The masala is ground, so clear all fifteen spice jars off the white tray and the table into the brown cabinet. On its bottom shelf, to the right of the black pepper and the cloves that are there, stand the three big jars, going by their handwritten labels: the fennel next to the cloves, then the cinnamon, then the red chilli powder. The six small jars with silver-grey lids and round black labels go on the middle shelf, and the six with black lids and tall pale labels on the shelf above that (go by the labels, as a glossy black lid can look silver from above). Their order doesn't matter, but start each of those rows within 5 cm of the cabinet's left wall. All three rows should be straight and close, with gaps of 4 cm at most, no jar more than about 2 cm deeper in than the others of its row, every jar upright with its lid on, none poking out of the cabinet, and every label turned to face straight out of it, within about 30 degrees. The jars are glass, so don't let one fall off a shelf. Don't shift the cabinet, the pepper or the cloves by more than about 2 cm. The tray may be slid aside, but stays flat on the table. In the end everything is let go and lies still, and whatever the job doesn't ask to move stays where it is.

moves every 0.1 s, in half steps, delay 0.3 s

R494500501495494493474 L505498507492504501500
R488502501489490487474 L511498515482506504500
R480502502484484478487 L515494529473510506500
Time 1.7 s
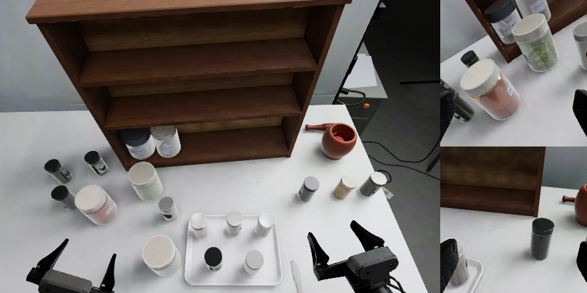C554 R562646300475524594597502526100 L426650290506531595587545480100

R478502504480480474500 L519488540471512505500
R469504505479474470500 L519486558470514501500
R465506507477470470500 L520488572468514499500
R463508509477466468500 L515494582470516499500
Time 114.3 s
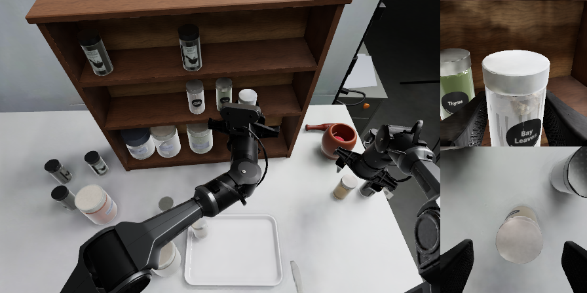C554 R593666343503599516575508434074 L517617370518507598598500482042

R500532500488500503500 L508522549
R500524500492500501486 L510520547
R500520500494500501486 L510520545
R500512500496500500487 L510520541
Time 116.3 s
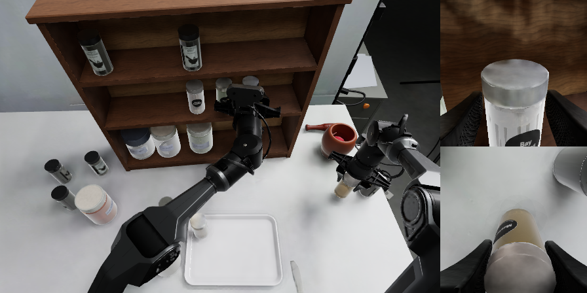C554 R592674343500600499577500436042 L520619386517506598599500483052

R442488497504450498490 L495494463
R442490495504448498490 L500496456
R440492495504448498490 L498496452
R442492497504448498490 L494496449
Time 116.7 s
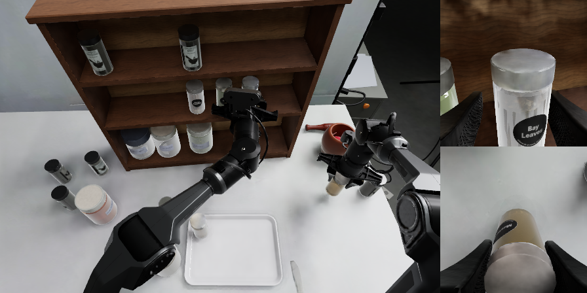C554 R584672343500600501589500455042 L518620384517507598599500483052

R442492497504448500490 L491496447
R442492499504450500490 L490498453498498500500
R442492499502450500490 L489500461
R442492501502450500490 L481510464490494499500
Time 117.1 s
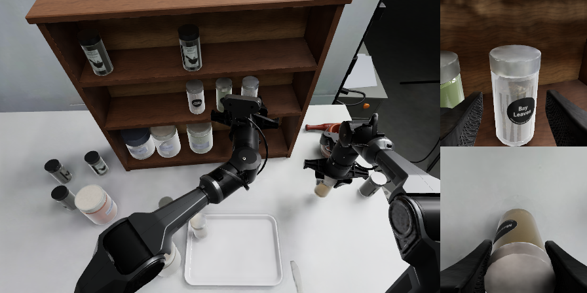C554 R575672342500600500598500481042 L518619377518507598598500482052

R441492505502448500490 L471520465484490499500
R441492511502448500490 L460536458474486496500
R441494511500448500490 L452548452468482495500
R441494511500448500490 L453558444462482495522
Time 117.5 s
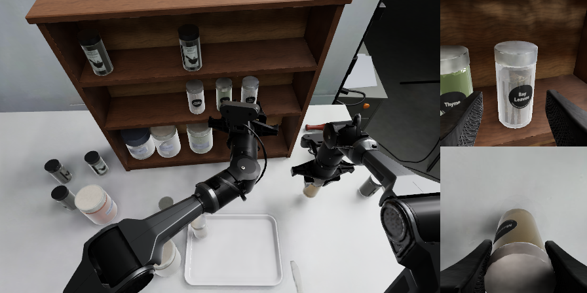C554 R566671342500600500600500509042 L516618371518509598598499482052

R441494513500450500490 L455562438460482494522
R442496515500450500490 L460562432460484494511
R442498517500452500490 L462562426460486494500
R453504514502460500490 L467560423460488494500
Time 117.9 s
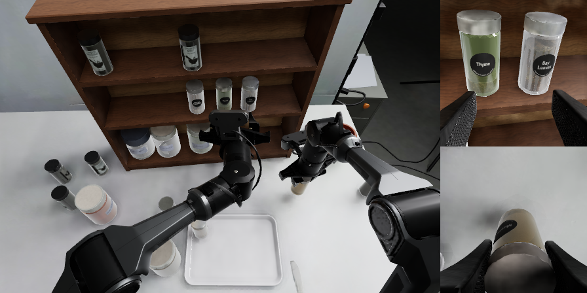C554 R557671344500600500593500536042 L509624365510524597599492492068

R461506513502468500490 L469558421462488495500
R475516508502480500490 L471556419462488497500
R485522507502488500490 L471556417462488497500
R491526505502494500490 L471558417462488497500
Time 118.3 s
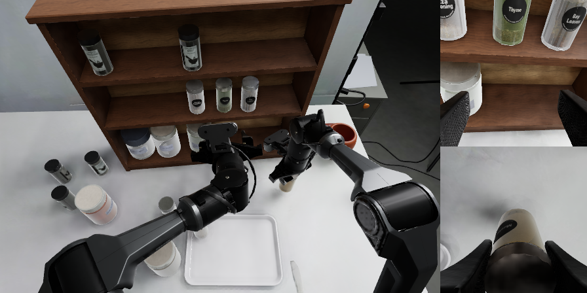C554 R549672346500600500582500557042 L503632354504542591599486502074

R493530505 L469558417462486497500
R496522504 L467558417460486496500
R496512500 L465558419460486498500
R496504500 L465560419458486498500
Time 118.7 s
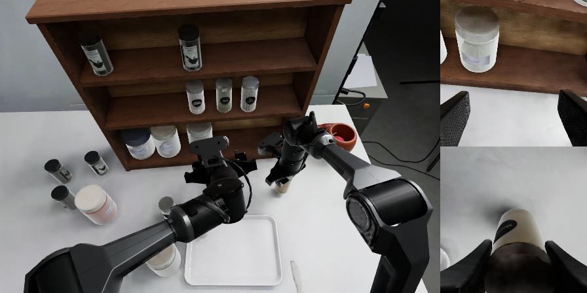C554 R547675347500600499579501562042 L499639343500558582598483512074

L463562418458488500500
L463562418456488500500
L463562420456486498500
L473544443468490499500
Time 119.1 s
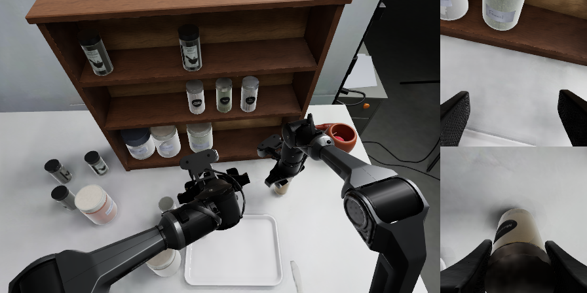C554 R547677347500600499579501562042 L495645333497571571596482522074

L475540448470492499500
L476538450470494499500
R498496500 L474540450468492499500
L479532460476494502500
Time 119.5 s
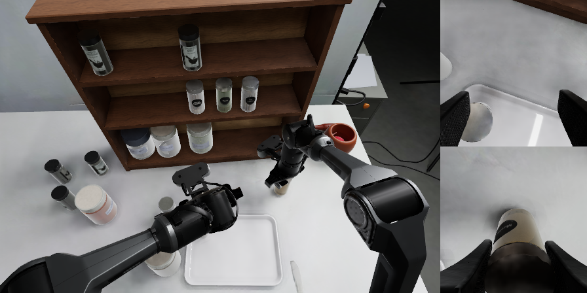C554 R547678347500600499578501562042 L491653321495584554593485533074

L481528464478496502500
L485526467480498500500
L485528469482498500500
L485526471484498501500
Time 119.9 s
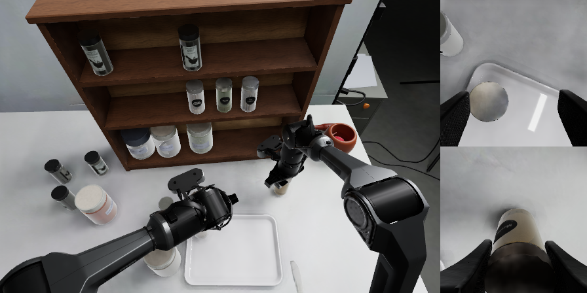C554 R546678347500600499578500563042 L489658316495590543592487538074

L488522473484498501500
L490518477488498501500
L492520481488498501500
L490524481488500501500
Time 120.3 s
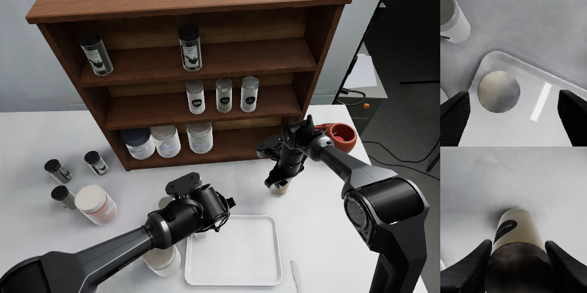C554 R546678347500600499578500563042 L487660313495593536591489541074

L491522483490500501500
L493520485492500501500
L495516488494500501500
L495514488494500501500
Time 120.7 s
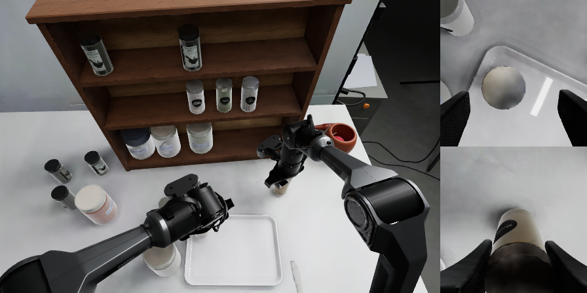C554 R546678347500600500578500563042 L487662312495594533590490542074

L495514488494500501500
L497512490494500501500
L497510492
L499506494
L498506496
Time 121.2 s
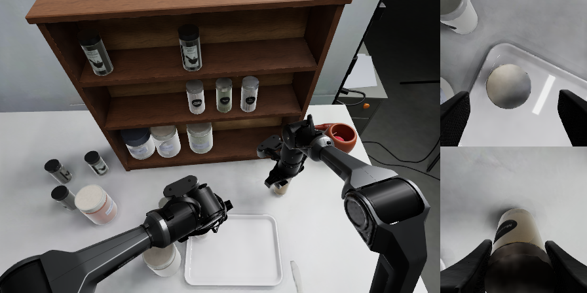C554 R546678347500600500578500563042 L486663311494595532590491543074

hold
hold
hold
hold
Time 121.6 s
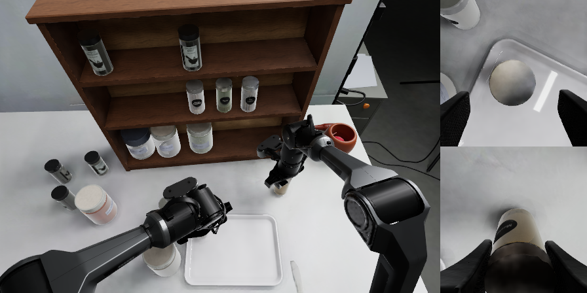C554 R546678347500600500578500563042 L485664310494595530590492543074

hold
R500500502500500500533 L497518506498502504500
R500500502500500500533 L495538512493502505500
R500498500500500500527 L495548514491500505500
R500500502500498500507 L495548514493500505500
R500486502506498501500 L497538510496500504500
R500474502510500503500 L497532510496500504500
R500458500514500505500 L497524508498500502487
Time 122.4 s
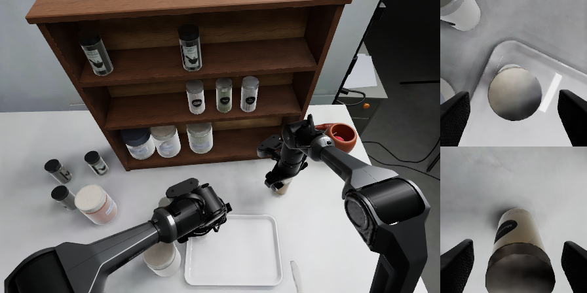C554 R546677347500600500578500563073 L485670312491596527591497542074

R500454498518500506500 L497520508498500502487
R500448496520500506500 L499512506500500500487
R500446496522500506500 L500506504500500500493
R502446496514500505500 L500502502500500500491
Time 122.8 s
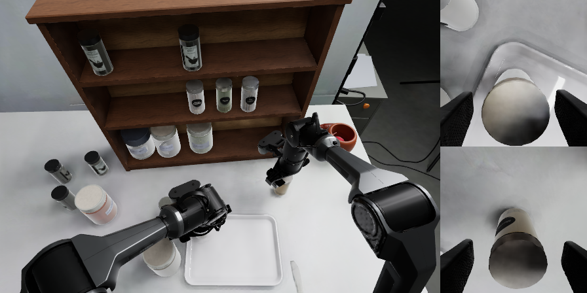C554 R546673348498600505578498563073 L484675313489596524591500542068

R503448494506500503500 L500500502500500500494
R503456492 L500500502500500500460
R503458492 L500500502500500500460
R503474492 L500500502500498500460
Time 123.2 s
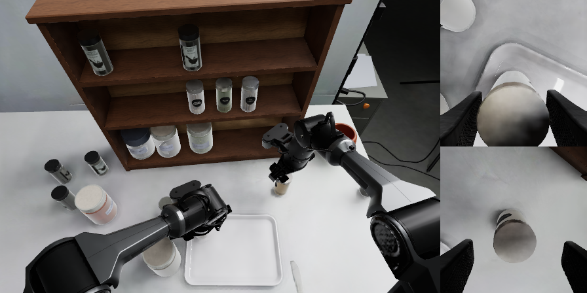C554 R546661348494598517578494563073 L484677313489597524591500542052

R501490494 L500500502500498500460
R500500496 L500482502500500500460
L500464502
L502460500500506500490
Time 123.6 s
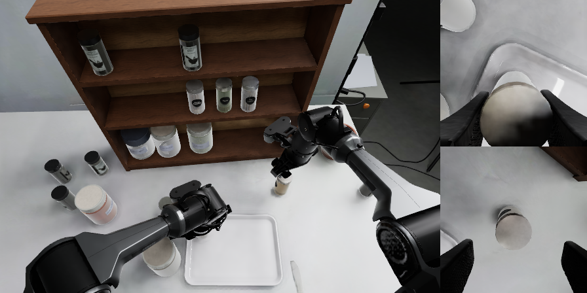C554 R546655347494598517578493563073 L484677313489597524591500542042

L506460499500514500490
L510464499500526498490
L514470499498534498490
L518472500498540496490
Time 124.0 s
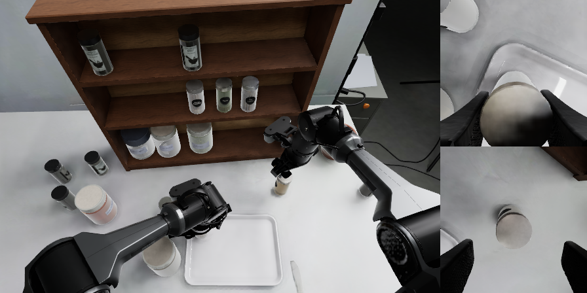C554 R546655347494598517578494563073 L484675313489597523591501541042

L520474498498544496490
L522472498500548496490
L524474498501550494490
L526476498501552494490
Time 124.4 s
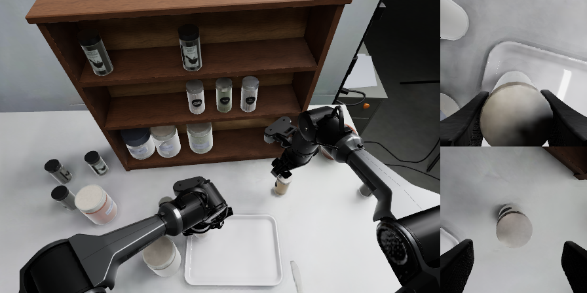C554 R546655347495598517578494563073 L485673313492597522596503526042

L528476497503552494490
L528478497503552494490
L529478495503552494490
L529478493503554494490
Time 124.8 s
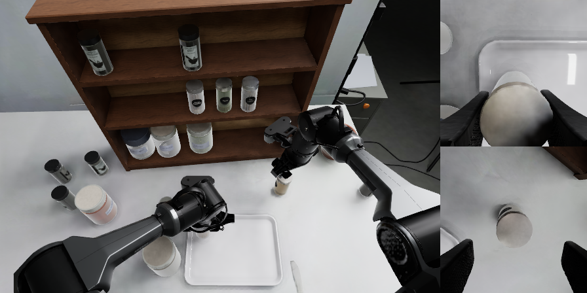C554 R546655347495598517578494563073 L487671312498598520600503497042

L529480493503554494490
L527480492505554494490
L527480490505552494490
L527480490505552494490
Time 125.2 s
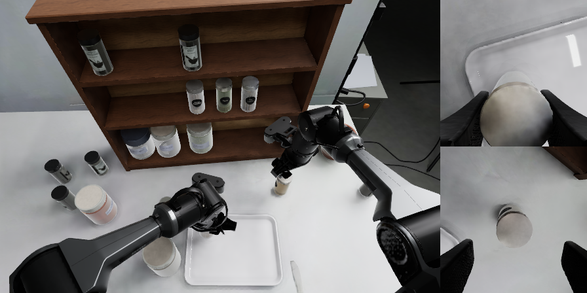C554 R546655347495598517578494563073 L490670312505598518595501469042

L527480490505552492490
L529480491505552492490
L529480491505554492490
L529482493505552494490
